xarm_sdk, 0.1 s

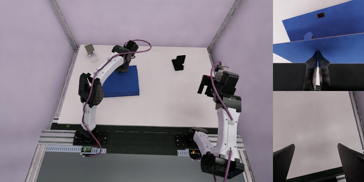R 235 -361 229, 76 -17 -63, -21 -98 0, 85. L 399 152 157, 45 23 -86, -14 -94 -33, 0. Camera -187 29 930, 49 1 -87, 3 -100 0
right.set_servo_cartesian([235.1, -361.1, 228.6, 179.9, -50.7, -12.2])
right.set_gripper_position(832)
left.set_servo_cartesian([399.2, 151.7, 157.1, -159.4, -22.7, -16.7])
left.set_gripper_position(0)

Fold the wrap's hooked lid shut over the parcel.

right.set_servo_cartesian([236.9, -360.2, 231.5, 180.5, -51.2, -12.5])
right.set_gripper_position(837)
left.set_servo_cartesian([422.4, 154.8, 138.0, -159.5, -20.8, -16.5])
